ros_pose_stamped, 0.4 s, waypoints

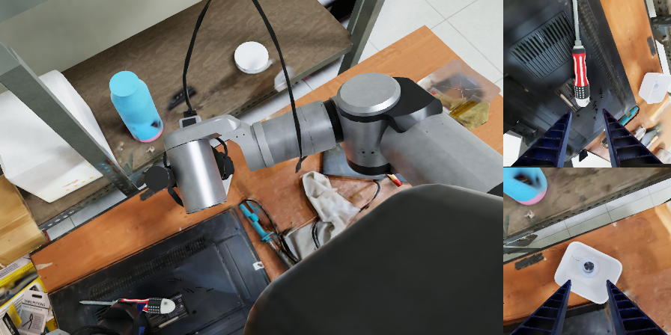R 436 -53 103, 35 -14 -93, -38 -92 0, 50. L 252 203 149, 29 -24 -93, 72 -58 38, 43. Camera 146 29 922, 28 -20 -94, -58 -82 0
right_pose: {position: {x: 0.4357, y: -0.0532, z: 0.1035}, orientation: {x: 0.962, y: -0.193, z: 0.187, w: 0.036}}
right_gripper: {position: 0.0501}
left_pose: {position: {x: 0.2520, y: 0.2028, z: 0.1490}, orientation: {x: 0.884, y: 0.425, z: 0.083, w: 0.175}}
left_gripper: {position: 0.0428}

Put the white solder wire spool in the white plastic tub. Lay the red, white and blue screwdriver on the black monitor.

right_pose: {position: {x: 0.4361, y: -0.0527, z: 0.1065}, orientation: {x: 0.962, y: -0.193, z: 0.188, w: 0.035}}
right_gripper: {position: 0.0499}
left_pose: {position: {x: 0.2521, y: 0.2028, z: 0.1494}, orientation: {x: 0.885, y: 0.424, z: 0.083, w: 0.174}}
left_gripper: {position: 0.0441}
